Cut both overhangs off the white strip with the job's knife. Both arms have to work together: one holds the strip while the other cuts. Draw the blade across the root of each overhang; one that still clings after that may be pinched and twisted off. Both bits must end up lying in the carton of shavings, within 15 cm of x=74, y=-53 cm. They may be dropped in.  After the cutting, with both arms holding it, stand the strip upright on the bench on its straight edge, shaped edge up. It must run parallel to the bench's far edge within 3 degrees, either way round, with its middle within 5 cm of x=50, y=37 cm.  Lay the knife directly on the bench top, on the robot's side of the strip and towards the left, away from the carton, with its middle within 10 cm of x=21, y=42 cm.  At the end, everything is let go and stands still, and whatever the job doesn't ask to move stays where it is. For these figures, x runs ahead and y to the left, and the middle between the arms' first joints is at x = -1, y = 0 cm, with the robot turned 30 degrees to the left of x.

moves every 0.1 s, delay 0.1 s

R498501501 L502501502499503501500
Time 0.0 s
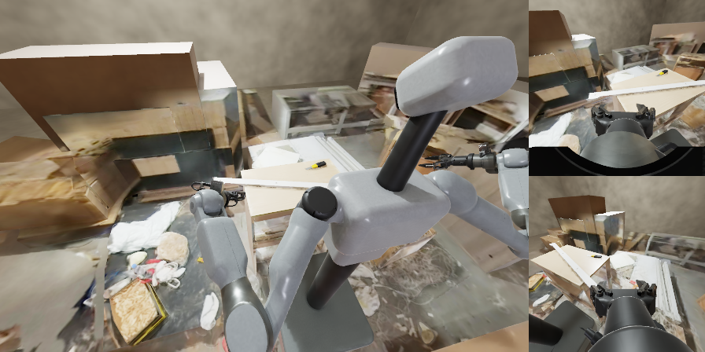C543 R715663452448554566578499563090e718644320 L466668404515561578598500482090e492633264

R497501502500499500500 L505502504498506502500
R492503504500497500500e505482498 L509503509495513503500e472469513
R488503506500496499500e507476499 L513505512492519505500e461461523
R485509506498495498500 L515507515490523507500
R480508508498494498500 L516507516490524507500
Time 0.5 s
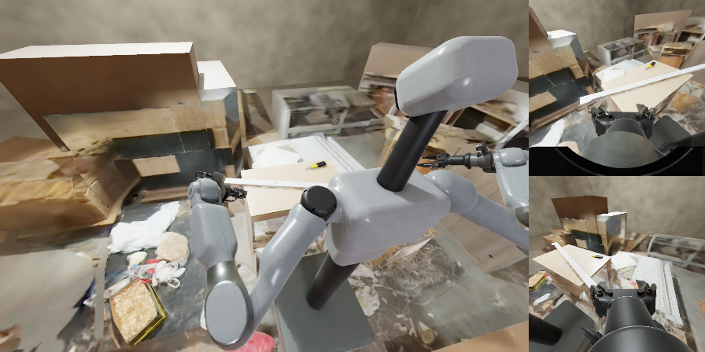C543 R712664454446554565576498565090e720639320 L472669408527568568592503460090e481624272

R475509512499492498500e510483513 L516506518490525507500
R472509514499491498500e511480516 L516506518491525507500
R471513513498491498495 L516506518492526508500
R471511513499491498495 L516506517492526508500
R470510514499491498495 L517506518493525509500
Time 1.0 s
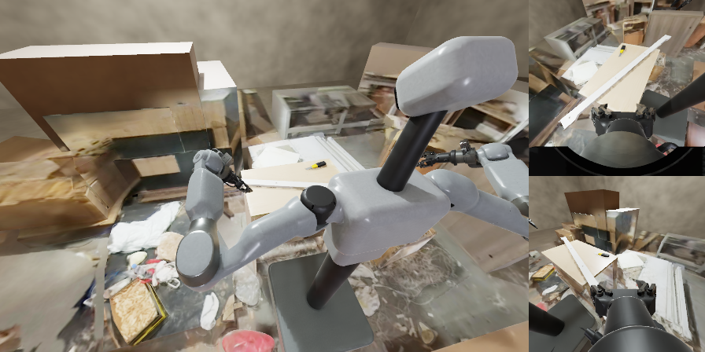C543 R700668459440556557567496575087e724633327 L482673415542582539563504423090e461618297

R470509515499490498500 L517506518494525509500
R470509515499490498500e509486527 L519506517496526510500
R471509515499491498500e508485527 L518506518497526510500
R472512514499491498500 L519506516497526510500
R471511514499491498500 L518506517498526511500
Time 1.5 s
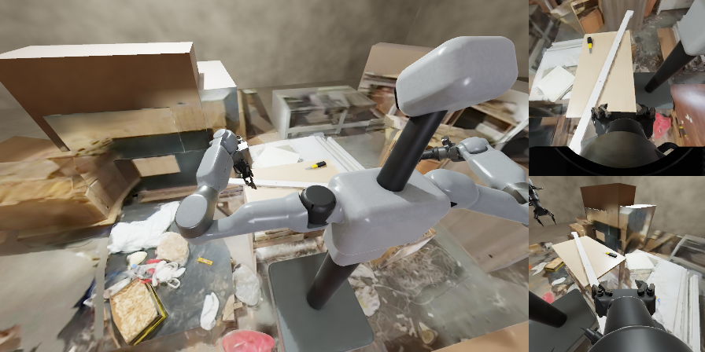C543 R686673467434559546554495584084e728628339 L492677423538592512520504402090e452617326

R472511514499491498500 L516507515500526512500
R471510514499491498500 L517507514501526512500
R472510514499491497495 L519508513501526511500
R471510514499491497495 L520508513502527510500
R471510514499491498495 L519508512503527510500
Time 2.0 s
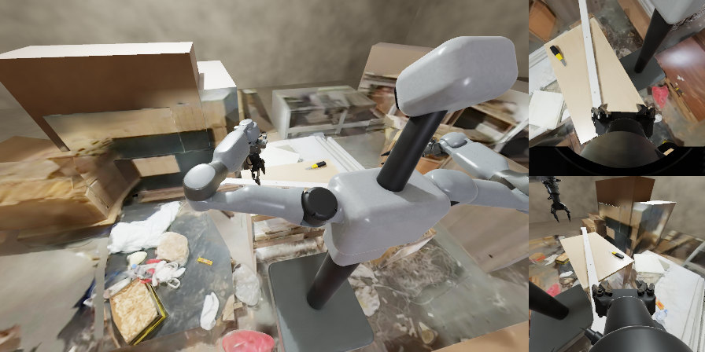C543 R673677473430562536541494591081e730624354 L501681430521598499472505404090e452609348

R471511514498491498500 L520509512503527509500e509476531
R472511514499491498500 L522510511504527508500e510473528
R471511514499491498500 L518509511505527508500
R472511514499491498500 L519509511506527507500
R472511514499491497500 L521509511506527506500
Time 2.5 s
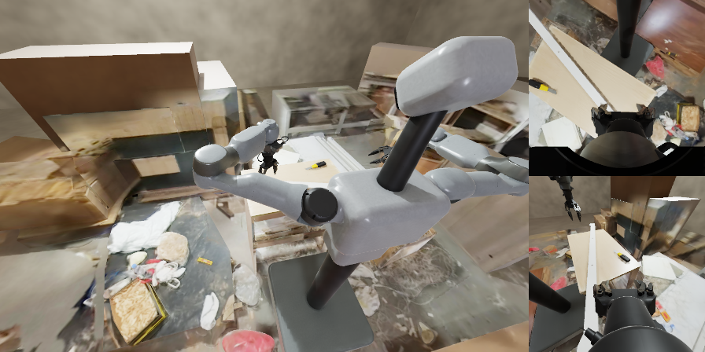C543 R659682480427564524527494596078e729619371 L511685437505600502430505429090e456600362

R472511514499491497500 L522510509505528505500e510483518
R471511514499490498500 L523510509506528505500e510482516
R471511514499491498495 L519510509506527505500
R471512513498491497495 L521511508505528503500
R471511513498491497495 L522511508504528502500
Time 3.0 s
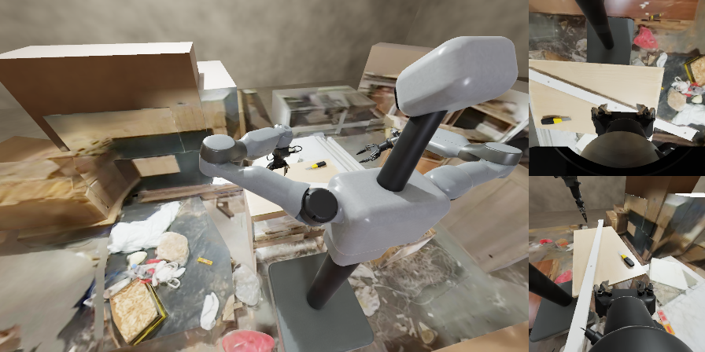C543 R646687487427567513512494599076e724615389 L521690443500599513404504472090e460595370

R471511513499491498500 L524510508504528502500
R471511513499491498500 L524511508503528501500
R472512512499491497500 L524511507502528500500e515473514
R471512513499490497500 L522511508502528499500e530440517
R470511513499490498500 L514510508502527502500
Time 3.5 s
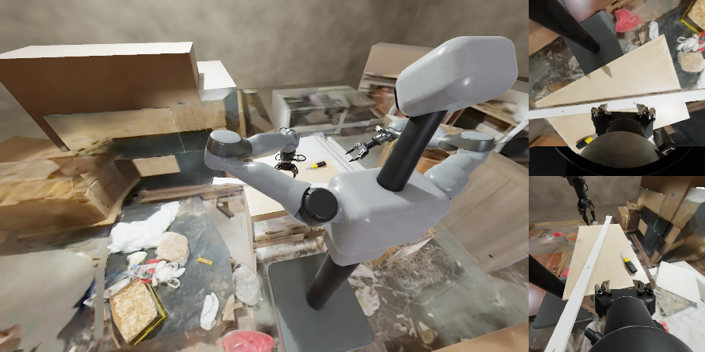C543 R633691494429570501497495600072e713613407 L535695447509598518403505524090e465593377

R470511514499491498500 L512511507501527502500
R471511514499491498500 L517512507501528501500e521484518
R470510514499491498495 L517511508501527500500
R469510514499491498495 L519512507501527500500
R469510514499492498500 L521513507501527500500e526490523
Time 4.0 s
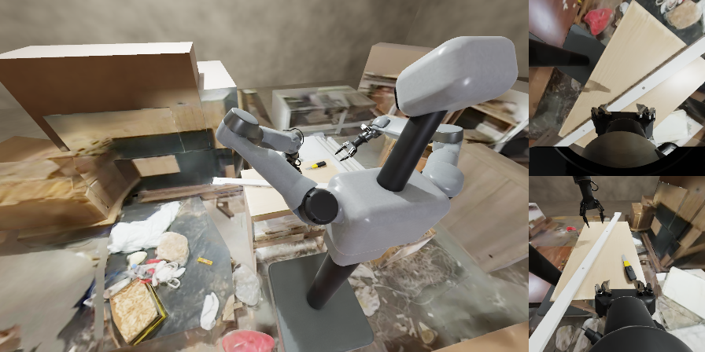C543 R621696500432573489481497598070e698614424 L544701451517597515428502569090e477579386

R471510514499492498500 L523512507500527500500e536481526
R473509512499492498500e457503525 L517511508500527501494
R475508511500493498500e457503521 L517512509500527501494
R480508509500494498500 L518513507500526501493e531497524
R483507507499495499500 L519512506500526500500e530500523
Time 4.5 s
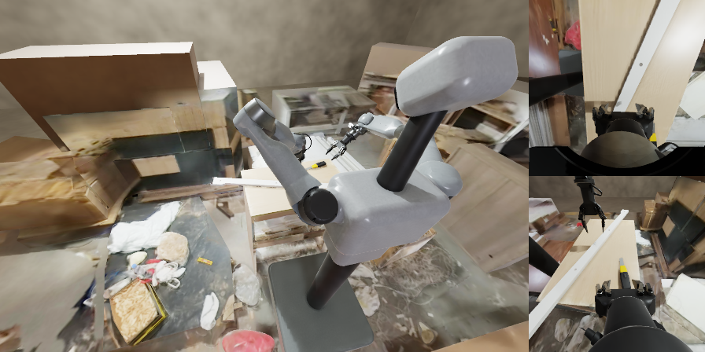C543 R609700506436574480469499595068e679616436 L555706453523597505471502596084e490576397

R486507506499496499500 L514510506500522501500
R487505505500497499500 L511509506500517501500
R491503503 L508506504500511500500
R496503501 L504504503500506500500
L501502502e497507502
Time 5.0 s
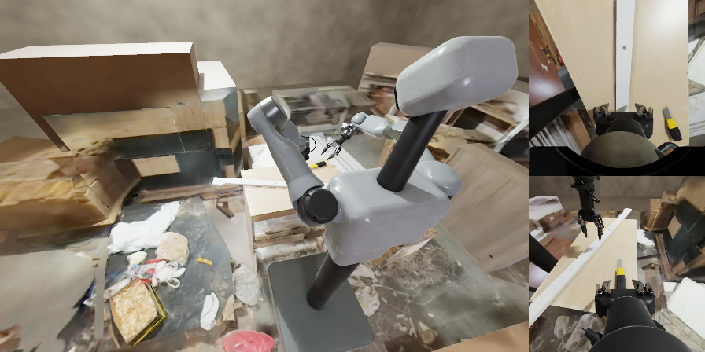C543 R604702509438575477464500593068e667619440 L562710455523597498503502600082e500577404

Re494495502 Le495506501
hold
hold
hold
hold
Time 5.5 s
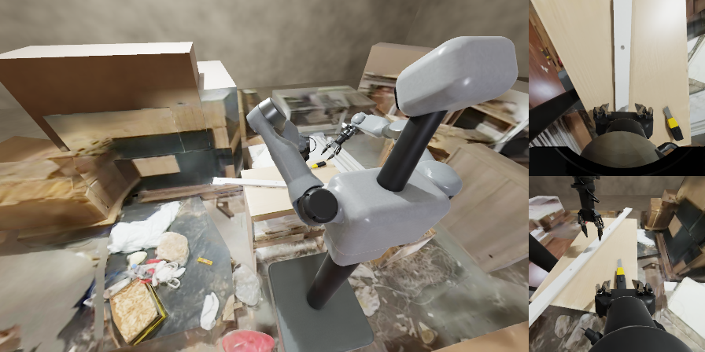C543 R604703509438575476464500593068e666618440 L562711455523597497504502600082e499578405

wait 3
R497503499499500501500 L500502500
R495506498499501502500 L500504500
R493512496498502503500 L501506500
R492514494498503504500 L501507501
R493514495498503504500 L501507500e495510502
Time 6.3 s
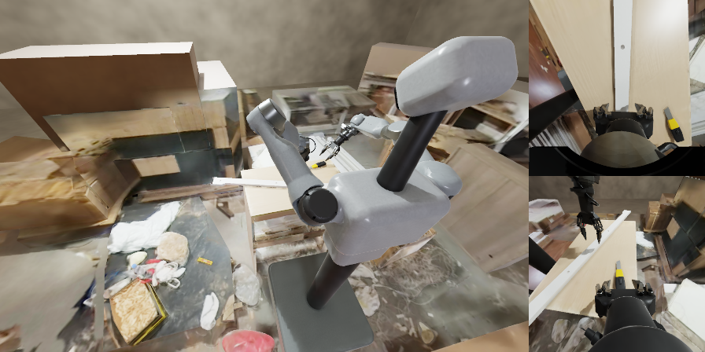C543 R601704509435573477466499594068e665619440 L562712455523597497504502600082e499579405

R494511495498503504500 L501507500e493511501
R495509497498503503500 L501504500
R497509496498502503500 L501504500
R497509497499502503500 L500504501
R497510498499502502500 L501504500
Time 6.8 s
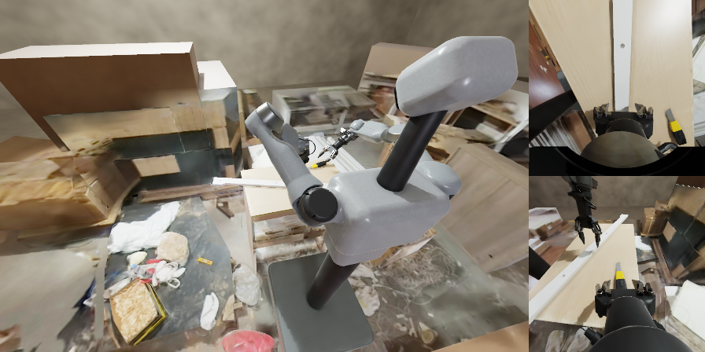C543 R598708507431568478469500595068e667622440 L562715455523597497504502600082e498583406

R497508498 L501504500
R497507498499502502500 L501504500e495507500
R496506499 L500504500e495508500
R497507497e499501500 L501502500
R498506499499501501500 L501502500
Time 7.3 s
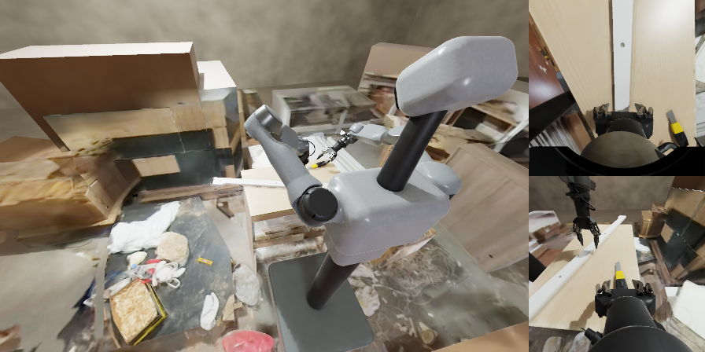C543 R596711507428566479472500596068e668625439 L562717455523597497504502600082e497585407

R499507498 L500502500
R499506499 L500503500
R499507498 L500503501
R498507499 L500503500
R498507499 L500502500e496506500
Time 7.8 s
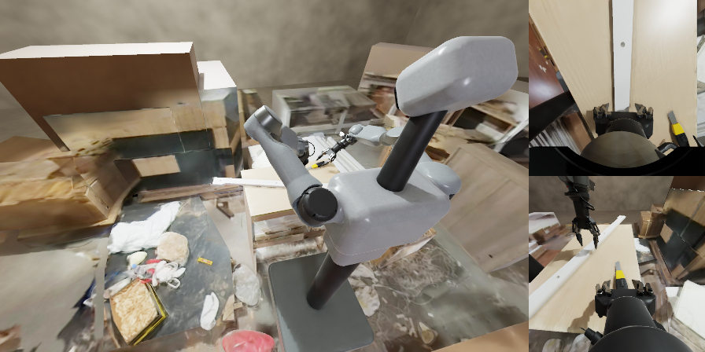C543 R595713506428566479472500596068e667626440 L562718456523597497504502600082e496586407

R498507499 L500503500e495507500
R499506499 L501502499
R499506499 L501502500
R498506499 L501502500
R498506499 L501502500
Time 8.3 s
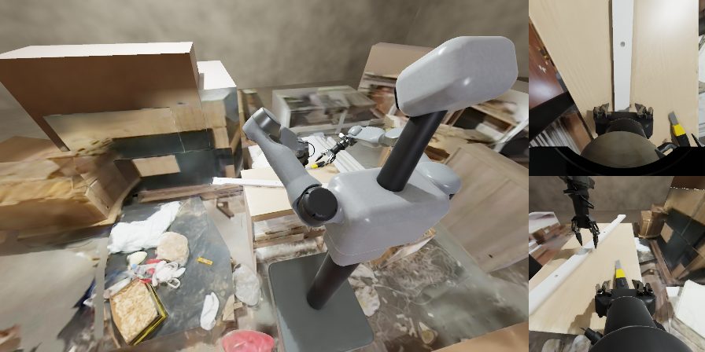C543 R595715506428566479472500596068e666627440 L562719455523597497504502600082e495588407

R499504499500500501460 L500501500500501500460
R500502500500501501460 L500500500500501500460
R500501500500501500460 L501500500500500500460
R500501499500500500461 L501501500500500500460
R501501500500500500466 L501501499500500500460
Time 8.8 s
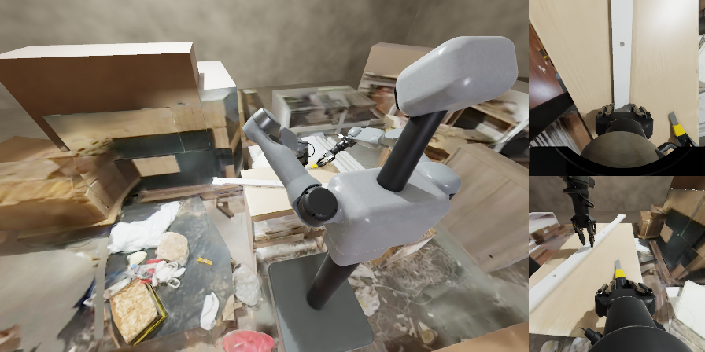C543 R594716506427565479472500596035e666628440 L562719456523597497504502600044e495589407

R501501500500500500466 L501501499500500500460
R500501499500500500466 L501501499500500500460
L501501499
L501501499
L500500499
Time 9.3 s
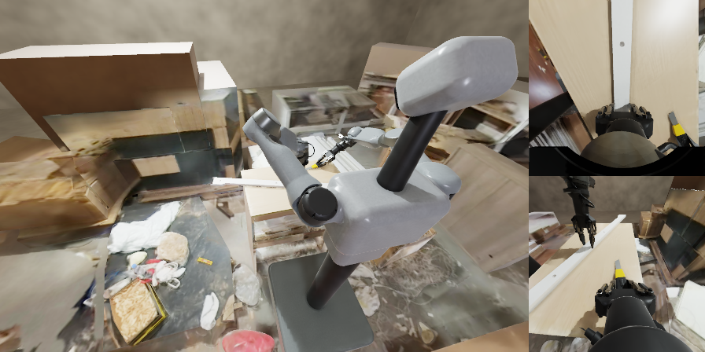C543 R594716506427565479472500596034e666627440 L562719456523597497504502600044e495588407

L500500499
L501501499
L501501499
R502498501 L500497499
R503496501 L500494499
R504488501 L498485502500497500490
R504481502 L496477506501494500490
R507473504 L490482512501489499490
R509469504 L487491514501485499490
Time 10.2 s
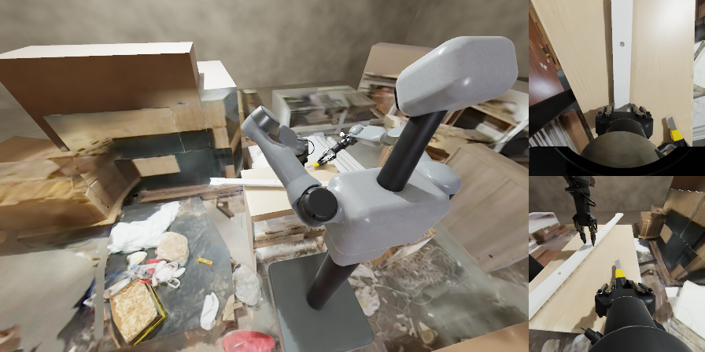C543 R596712506428566479472500596034e668624439 L560715456522597498498502600044e493586405

R511464505 L482497515501482500490
R511462504500500499490 L483496516501482500490
R515465503501501495490 L485496516501482499490
R517468500503501491490 L485496517501482499490e498495496
R517475498504501489490 L484496516501482499490e502491498
